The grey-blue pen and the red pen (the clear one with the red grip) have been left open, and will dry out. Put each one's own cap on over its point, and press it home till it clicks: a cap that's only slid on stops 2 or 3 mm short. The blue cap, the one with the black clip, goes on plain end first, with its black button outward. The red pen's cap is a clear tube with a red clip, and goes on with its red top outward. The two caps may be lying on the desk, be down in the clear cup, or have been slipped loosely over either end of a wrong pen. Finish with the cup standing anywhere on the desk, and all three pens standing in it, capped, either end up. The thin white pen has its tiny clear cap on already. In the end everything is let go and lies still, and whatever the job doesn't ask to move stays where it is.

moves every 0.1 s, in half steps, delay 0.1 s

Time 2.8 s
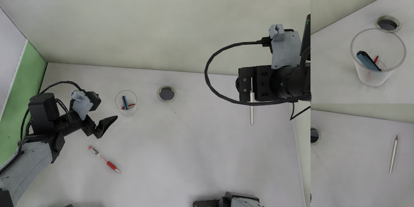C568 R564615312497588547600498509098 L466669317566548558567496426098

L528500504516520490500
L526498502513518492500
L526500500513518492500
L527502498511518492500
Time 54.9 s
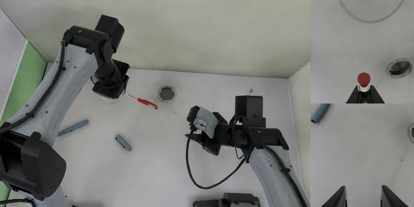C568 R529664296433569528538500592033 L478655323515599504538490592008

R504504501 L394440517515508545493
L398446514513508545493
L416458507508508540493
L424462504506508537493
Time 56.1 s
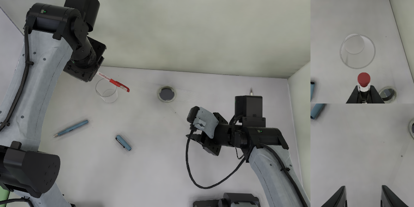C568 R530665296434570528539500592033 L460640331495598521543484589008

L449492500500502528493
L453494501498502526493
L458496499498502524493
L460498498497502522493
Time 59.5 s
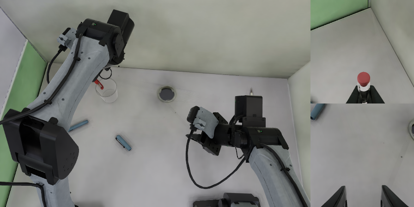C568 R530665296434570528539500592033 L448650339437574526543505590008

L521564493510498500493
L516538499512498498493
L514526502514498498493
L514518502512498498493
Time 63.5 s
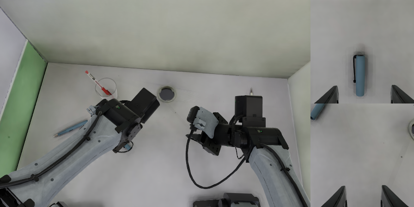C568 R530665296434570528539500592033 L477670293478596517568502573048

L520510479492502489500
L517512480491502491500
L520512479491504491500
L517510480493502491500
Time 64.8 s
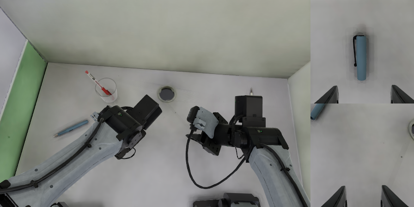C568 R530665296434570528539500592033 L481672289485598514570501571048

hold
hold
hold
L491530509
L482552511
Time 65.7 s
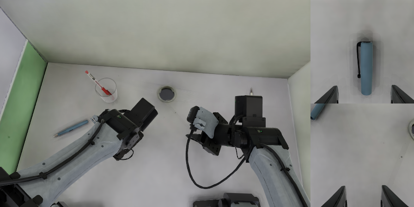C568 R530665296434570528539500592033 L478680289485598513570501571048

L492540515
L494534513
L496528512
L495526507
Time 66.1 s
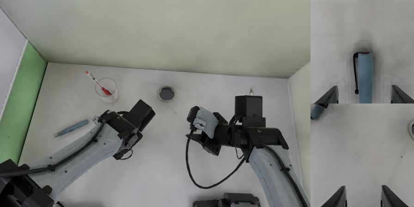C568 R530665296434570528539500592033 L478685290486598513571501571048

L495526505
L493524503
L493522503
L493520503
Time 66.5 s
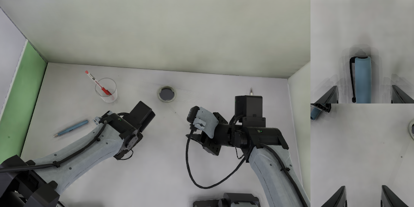C568 R530665296434570528539500592033 L478688291486598514571500570048

L493516503
L492512501
L492510501498500502495
L492510499497500504495
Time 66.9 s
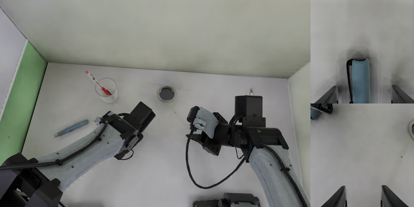C568 R530665296434570528539500592033 L478689291487598515571499570047

L490508498
L492508499
L494504499
L494504499
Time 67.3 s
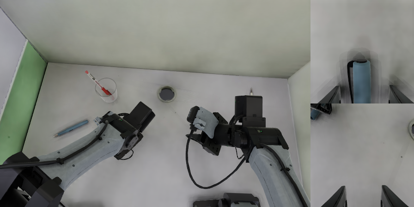C568 R530665296434570528539500592033 L478690291486598514571500570044

L494504499500500502492
L494504499500500502492
L496504501500500502495
L496504501
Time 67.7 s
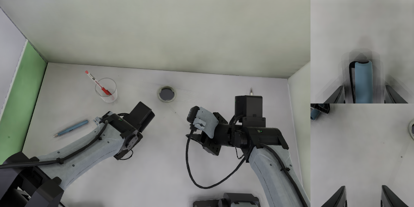C568 R530665296434570528539500592033 L478690291486598514571500570036

L496504501
L496504501
L496504501500500502492
L496504501500500502492
L496504499
L498504500
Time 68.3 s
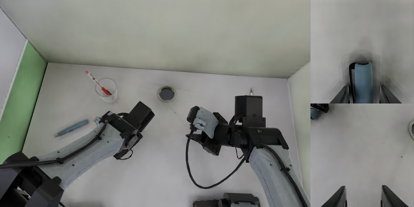C568 R530665296434570528539500592033 L477690291486598514571501570029

L498504500
L498504500
L498504500500500500472
L498504500500500500472
L498502498500500500488
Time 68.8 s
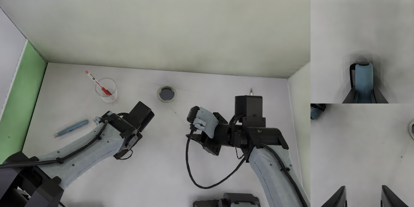C568 R530665296434570528539500592033 L477690291485598514571501570013

L499502496500500500488
L499502496500500500488
L499502496
L499502496
L499502496
L499502496
L498502498
L498502498
L499502496
L499502496
L499502496
L499502496
L499502496
L499502496
L499502496
L499502496
L498502498
L500478498500508500490
L502454498500518500490
L506450501500534500490
L510448502500544498490
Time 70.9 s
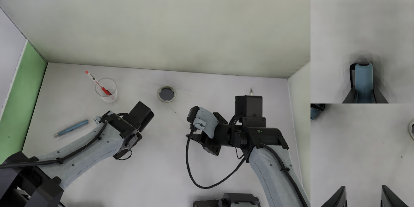C568 R530665296434570528539500592033 L476690290485598513574503567013

L517452509505552495490
L518460511505556495490
L519468509503556492490
L519474509503558492490
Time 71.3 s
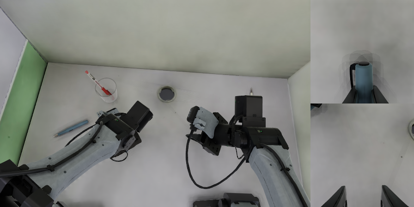C568 R530665296434570528539500592033 L477686290487598515588504548013

L519476507503558492490
L521476507506560491490
L525474508506560491490
L525474508506560489490
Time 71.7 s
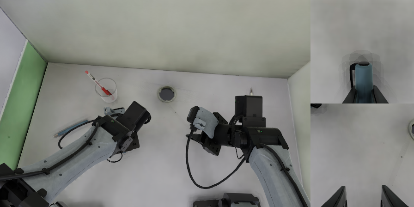C568 R530665296434570528539500592033 L476687290491598516597506523013

L527474510506560489490
L525474510506560489490
L525474510506560489490
L527472510506560489490
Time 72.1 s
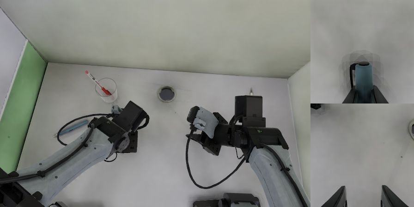C568 R530665296434570528539500592033 L477687291496599516600505495013

L527472510506562489490
L527472508508562489490
L527472508508562489490
L527472508508560487490
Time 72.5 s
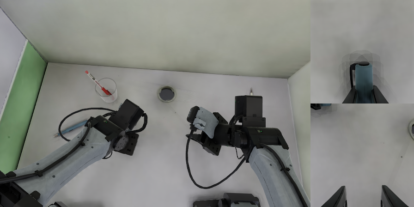C568 R530665296434570528539500592033 L478687291501599514595504468013

L529472511506560487490
L529472511506560487490
L531472509506562487490
L531472511506562487490
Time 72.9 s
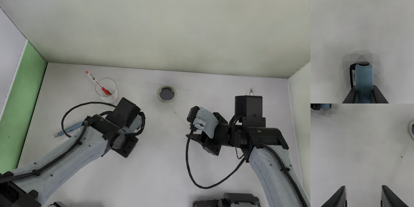C568 R530665296434570528539500592033 L478687291506599512583502444013

L531472511506562487490
L532472513506562487490
L532478513506562489490
L534484514506562489490
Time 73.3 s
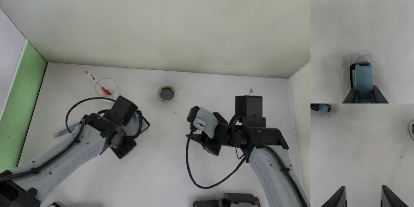C568 R530665296434570528539500592033 L479687291510599509564501423013

L531498511504546488490
L530508513506530487490
L530504515506516487490
L526498514506508487490
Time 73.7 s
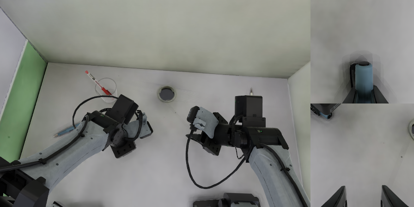C568 R530665296434570528539500592033 L480690292512599506547500412013

L523498508504506488490
L519498505504504490490
L518496503502502490515
L518496503501502492515
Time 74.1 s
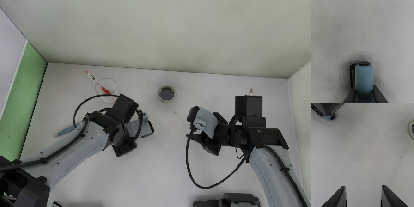C568 R530665296434570528539500592033 L481690293514599508545501411014

L516496503501502492513
L517496497499502492500
L517496497499502492500
L515496496499502492500
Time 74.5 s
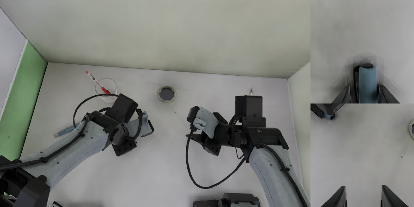C568 R530665296434570528539500592033 L481690294514599509546501411027

R478504500500486500500 L511466498499502494500
R455510503500472500500 L506436499
R453510505502470500500 L506426501
R453500513508468501506 L478428513
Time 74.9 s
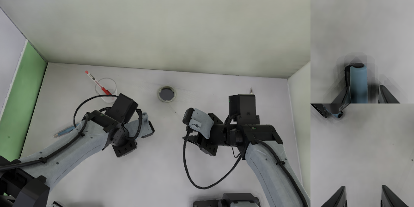C568 R526668294432571520532504595033 L482688292516598505545497411027

R452490521512468502505 L445442517506500501505
R446490522512466504500 L416458517
R442492519512464504500 L406462519501500506507
R445494517509464506500 L410462518503504505500
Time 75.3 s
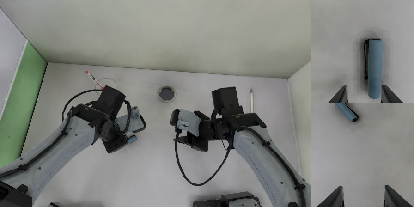C568 R519670295431572508516504599038 L474683294517598506547497412032

R443494517509464506500 L414460519503506505500
R443494517509464506505 L416456521505508505500
R441496513509462508505 L415454523507508505500
R444496511507462507500 L413454523507508505500
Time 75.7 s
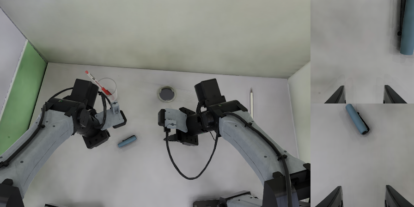C568 R511672296430571496497503600041 L460681296515599504549496413035

R444498509505462507500 L412456520505508505509
R444500505503464505500 L410458520503508507509
R447500502501466504500 L416464517503508507505
R462498498501474504500 L440474509499508506500
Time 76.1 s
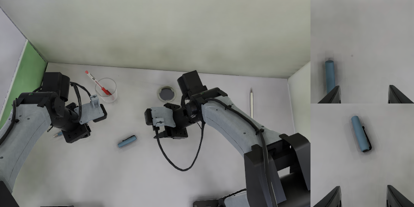C568 R502673298431570485479500598042 L446677300514599506550498413044

R468496499499478504505 L449478504499508506500
R472496498499480504505 L455476505499508506500
R470496499499480504500 L452476509499506506500
R474496498497482504500 L456476507501504506500
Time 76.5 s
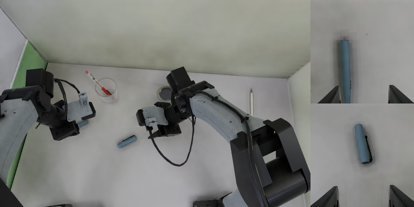C568 R497674298432570478468499595047 L439676301513599505548498412044

R478496497497484504500 L463478504499504506500
R482496497497488504500 L467478503499502506500
R485496495498488502500 L469478503499502506500
R485494495498490502500 L469480503501502506500
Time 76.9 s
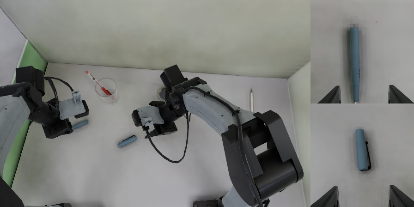C568 R495675298434570474462498592047 L434675302513599505547498412044

R484494497498490502500 L469480503499502506500
R484496497496490501500 L469480503499500506500
R488496498496492501500 L475480504499500506500
R490496496496494501500 L482482501501500506500
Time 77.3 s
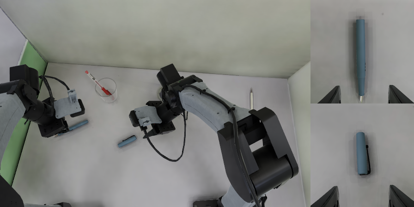C568 R493675298435570471458498591047 L431675303513599505547498412044

R495494495 L486482498499502506500
R494494497 L488482498499500506500
R492494497 L488482500499500506500
R492494497 L488482500501500506500
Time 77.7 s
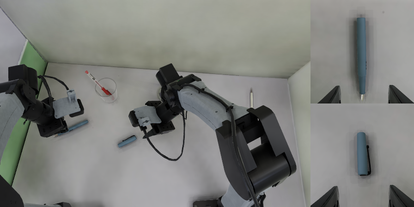C568 R493675298435570471457499590047 L431674303513599505547498412044

R494494497 L488486500501500506500
R496496497 L490490498
L494492499
L496492501
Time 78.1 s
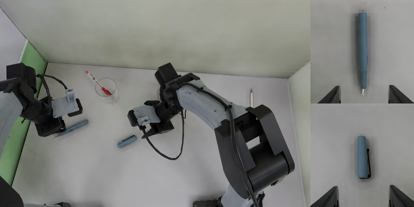C568 R492674298435569469456499590047 L430673302511599504547498412044

L500494500
L500496500
L500496502
hold
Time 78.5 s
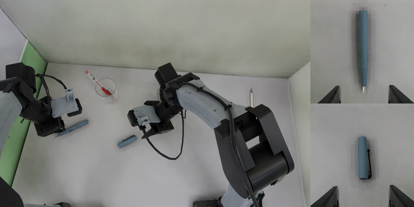C568 R492674298435569469456500590047 L429673302511599504547498412044

hold
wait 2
R479514491 L520520511
R457530479 L539540520
R446542471 L553556525
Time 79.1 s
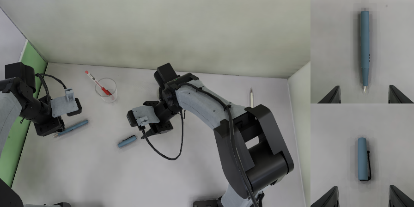C568 R490675297435569469455499589047 L430672303510599506547500412044

R454548472498502500500 L555568521
R468542487 L542566517494496499500
R482538501500506500500 L526562512496494499500
R491536503500506498500 L517556507496494499500
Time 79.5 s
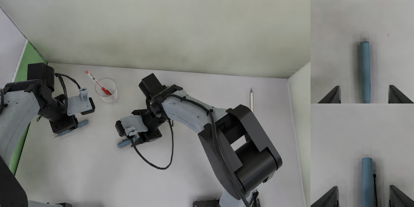C568 R483680292436569466453499588047 L437679307510599506545501411044

R496534501 L512550502496496499500
R500532498 L508546499494496499500
R502530498 L509544497
R506530499 L507544493494498499500
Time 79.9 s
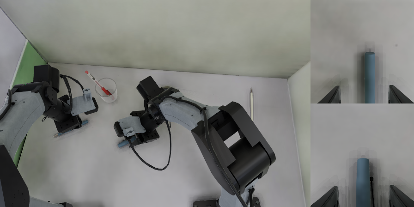C568 R481684292435568467454499589047 L438683308510599507546502411044

R507530497 L508544491494498499500
R507524497 L510538489494500499500
R507522497 L509536491494500499500
R507522497 L508536491492500499500
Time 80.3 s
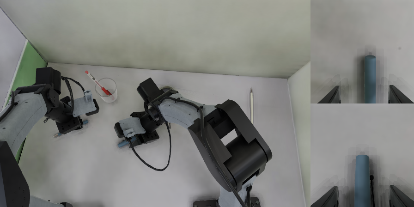C568 R481686293435568467454499589047 L438686308510599508547502412044

R509520497 L508534489492500499500
R509518495 L508530487492500499500
R509514495499504496496 L508526487492500499500
R509514495 L508526487492500499500
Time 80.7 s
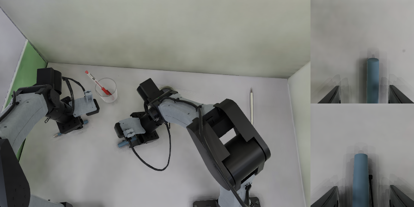C568 R481687293435568467454499589046 L438687309510599508547502412044

R509514495499504496490 L508524487492500499489
R509512495499504496492 L508524487492500499489
R507510497498504498488 L508522489492500499486
R506508499500502498492 L507514493496498499492
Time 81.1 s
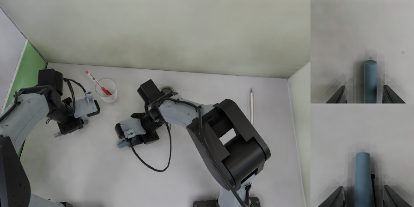C568 R481688292434568467454499589035 L439689308510599506546501411032

R506508499501502496467 L504506499498498500470
R508506501503502496471 L502500500500498500474
R508508503503502494483 L500500500500500500491
R508508503503500494487 L500500500500500500491
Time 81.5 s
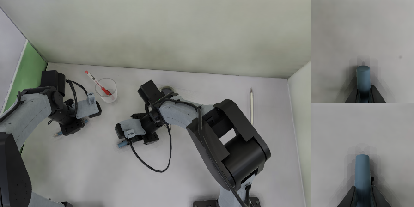C568 R481688292433566467455499589014 L439690307511599505547499412010

R508508503503500494487 L500500500500500500491
R508508503503500494487
R508508503503500494490
R508508503503500494490
R506508501503500494490
R506506501
R506506501
R506506501
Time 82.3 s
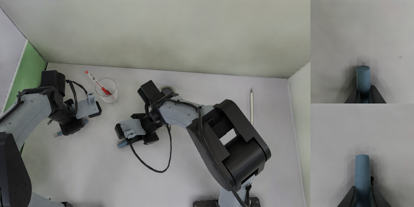C568 R481688292433567467455499589014 L439690307511599505547499412010

R506506501
R504506499
R504506499
R504506499
R504506501
R504506499
R506492499 L502474498
R506480499 L504448499
R508468499 L510442500500486500491
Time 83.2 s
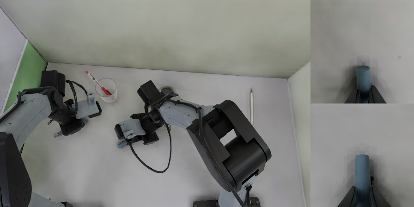C568 R481688292434568468455499589014 L439690307511599504547498412010

R507456497498502500490 L513440508504472501491
R507452497497510504490 L517452509504458501491
R506450499499516508490 L519462505504448503491
R505446497498520514490 L519468509504442503491
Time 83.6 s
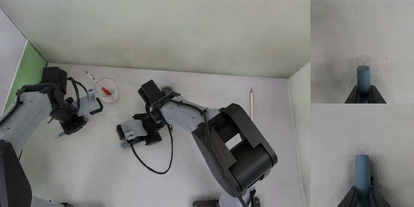C568 R485687291439574470457501590014 L442685306511599503557497418010

R498444500497524518490 L518466511506440503491
R493444503499526520490 L517468509506438503491
R493446505500526522490 L517470509506438503491
R493446505500528522490 L519470509506438503491
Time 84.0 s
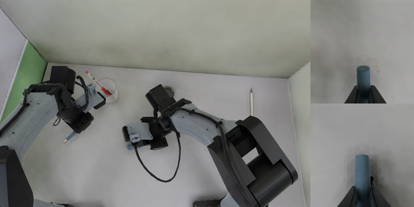C568 R490685289439576477468503595014 L446683307508600505577497436010

R492446509500528522490 L519472509506438503491
R492446509502528523490 L517472509506436503491
R492446509502528523490 L517470511508436503491
R495446507502526523490 L517468511508436503491
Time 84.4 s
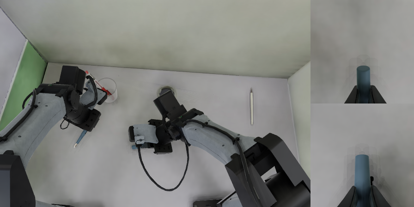C568 R494683288436576488483502599014 L451682306505600506591498459010

R494446509502526523490 L516466513510436504491
R494446509502526523490 L516466515510436504491
R495448507502526523490 L515464519510436504491
R495448505504526523490 L517462521512436504491
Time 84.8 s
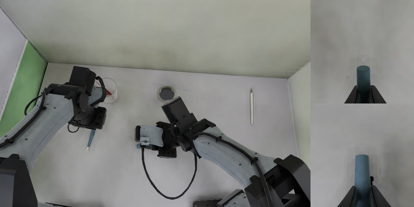C568 R498682288435576498498501600014 L455681305502600506599498486010

R495448507504526523490 L517464519510436504491
R495448507504524523490 L516466515510436504491
R494448509504524523490 L514470512508436503491
R495450507505524521490 L514472512508436503491
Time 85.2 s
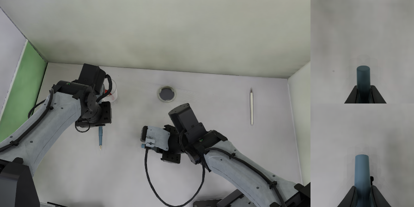C568 R502680287436576509513499599014 L459679306500600507599499515010

R493450507505524521490 L514474512505436505491
R491450507505524521490 L514476512505438505491
R491452507503524521490 L514480512503438505491
R487454506503524521490 L513482508503436505491
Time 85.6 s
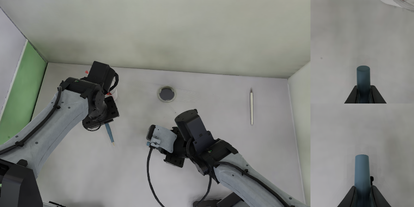C568 R506678287438576521529498596014 L464676307497600508591499542010

R485456504503522521490 L513480508503436507491
R480460501503514521490 L505482507503454507491
R475460506503512521490 L503484509503456507491
R468462507503510521490 L501484506503458507491
